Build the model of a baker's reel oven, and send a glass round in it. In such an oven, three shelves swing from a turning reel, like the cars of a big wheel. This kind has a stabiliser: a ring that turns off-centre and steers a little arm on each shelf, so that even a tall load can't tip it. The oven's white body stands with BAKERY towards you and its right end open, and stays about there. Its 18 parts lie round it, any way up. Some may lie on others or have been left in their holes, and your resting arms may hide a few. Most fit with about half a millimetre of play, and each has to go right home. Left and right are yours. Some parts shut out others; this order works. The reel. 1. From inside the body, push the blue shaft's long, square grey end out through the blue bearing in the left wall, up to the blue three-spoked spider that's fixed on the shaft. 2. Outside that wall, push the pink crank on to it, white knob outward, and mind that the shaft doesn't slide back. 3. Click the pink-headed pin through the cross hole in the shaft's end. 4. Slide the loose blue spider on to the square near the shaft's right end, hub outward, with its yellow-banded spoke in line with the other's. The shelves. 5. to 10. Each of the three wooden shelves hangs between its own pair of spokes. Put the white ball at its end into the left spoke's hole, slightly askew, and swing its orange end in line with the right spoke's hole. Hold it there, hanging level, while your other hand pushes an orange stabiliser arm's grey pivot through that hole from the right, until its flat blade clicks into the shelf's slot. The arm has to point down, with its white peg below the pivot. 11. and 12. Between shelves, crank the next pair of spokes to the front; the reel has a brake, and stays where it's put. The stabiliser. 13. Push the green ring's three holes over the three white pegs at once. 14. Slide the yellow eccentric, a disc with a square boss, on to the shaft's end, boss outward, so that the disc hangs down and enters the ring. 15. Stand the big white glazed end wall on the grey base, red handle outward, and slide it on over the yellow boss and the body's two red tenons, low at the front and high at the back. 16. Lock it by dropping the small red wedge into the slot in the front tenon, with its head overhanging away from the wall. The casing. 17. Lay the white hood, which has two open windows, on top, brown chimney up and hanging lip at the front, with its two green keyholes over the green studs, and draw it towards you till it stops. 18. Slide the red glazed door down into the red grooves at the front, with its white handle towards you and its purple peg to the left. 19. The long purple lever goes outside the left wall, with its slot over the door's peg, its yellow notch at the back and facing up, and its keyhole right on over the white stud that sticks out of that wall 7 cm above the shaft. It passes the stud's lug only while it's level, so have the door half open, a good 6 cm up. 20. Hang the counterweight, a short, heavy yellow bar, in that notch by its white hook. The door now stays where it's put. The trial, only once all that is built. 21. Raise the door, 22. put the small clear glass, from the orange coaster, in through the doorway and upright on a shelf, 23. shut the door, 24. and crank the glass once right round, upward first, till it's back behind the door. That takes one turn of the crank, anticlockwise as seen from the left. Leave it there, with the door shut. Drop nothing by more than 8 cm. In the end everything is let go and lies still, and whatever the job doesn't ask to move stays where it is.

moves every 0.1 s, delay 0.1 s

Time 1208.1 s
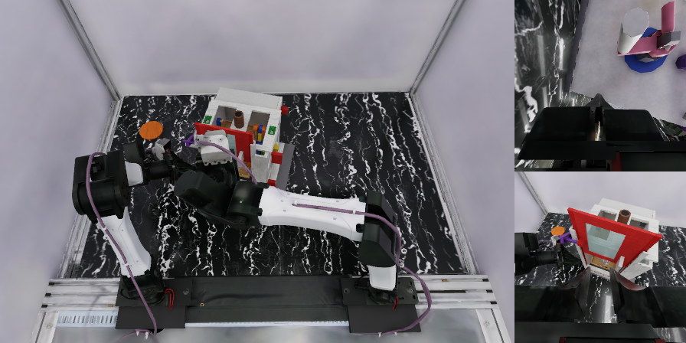C558 R474671366491526596599494511036 L453721387589524538516404523000

R500484502501498505500 L505493497501505497500
R500485501500498505500 L505493497501504497500
R501485501500498504500 L505494497501504497500
R502487501500498504500 L504496498500503497500
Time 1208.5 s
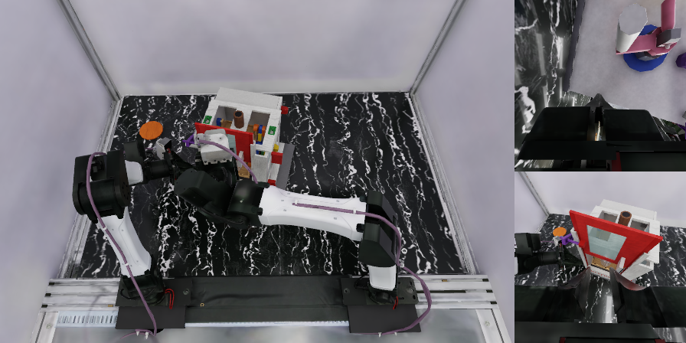C558 R474670366490526596599496512036 L453720387590523536515404523000

R501489500501499503500 L502497499
R500495500
R499502499
R499507500
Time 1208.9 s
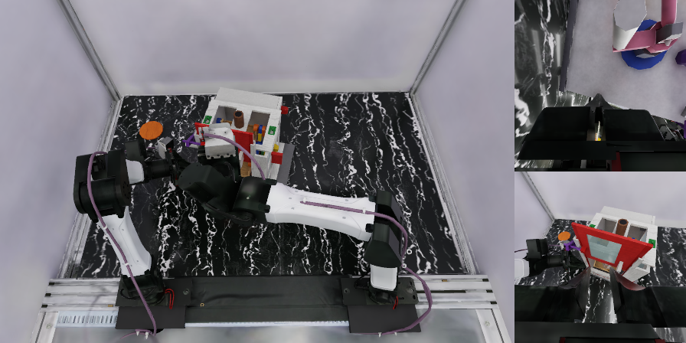C558 R474665366488524596599500513036 L454719386592521534514403522000

R499507499
R499507499
R499507499
R499507500
R499507500
R499507500
R499507500
R499506500 L502498507502497501500
R499506500 L505496514504496502500
R500506500 L508494514505494502500
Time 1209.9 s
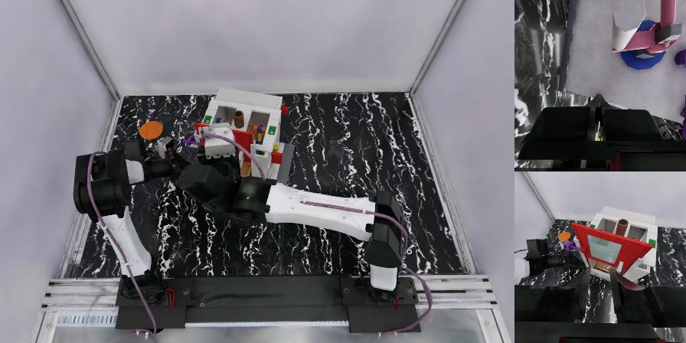C558 R474665366488524596599500513036 L454718387592520534513403522000

R500505500 L510496511505492502500
R501503500 L511498505503490502500
R501502500 L510498501503489501500
L513497499503490501500
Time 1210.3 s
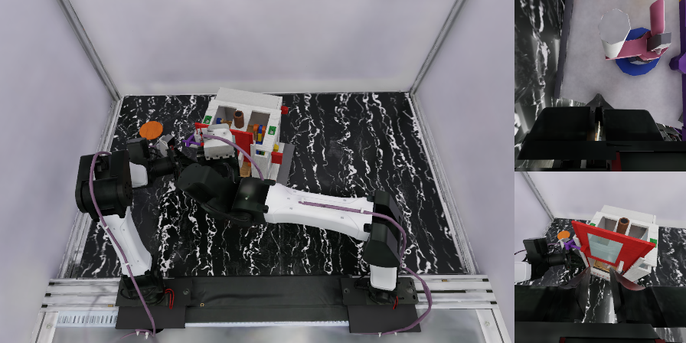C558 R474667366488525596599499513036 L456718389590520540512403521000

L516495496503491501500
L519495493502493501500
L523496489502495501500
L526497486
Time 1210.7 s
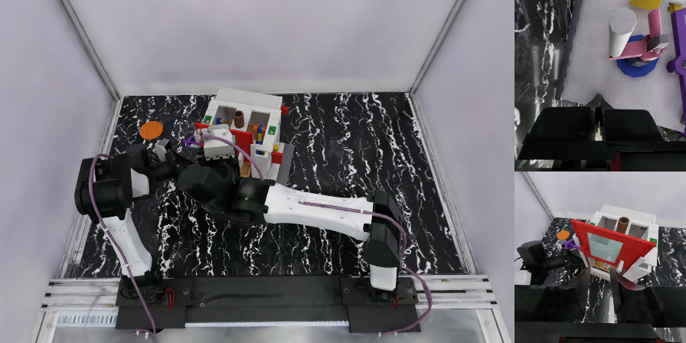C558 R474667366488525596599499513036 L456719390584520550510403523000

L529498483501501501500
L531499480500504500500
L532499477499506499500
L534499475499508499500
